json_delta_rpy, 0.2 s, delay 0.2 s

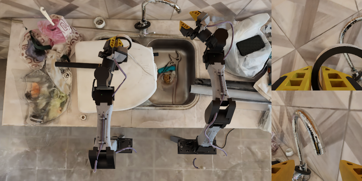R 596 -117 315, 71 70 -2, 70 -71 -3, 59. L 461 196 395, 97 -24 3, -20 -86 -48, 10. Camera 113 107 1343, 14 0 -99, 2 -100 0

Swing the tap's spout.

{"right": {"position": {"x": 0.2, "y": 0.1, "z": 0.9}, "rotation": {"roll": -0.1, "pitch": -0.4, "yaw": 0.2}, "grip": 0.64}, "left": {"position": {"x": 1.2, "y": -0.6, "z": -9.7}, "rotation": {"roll": 17.2, "pitch": -8.8, "yaw": -1.6}, "grip": 0.00}}
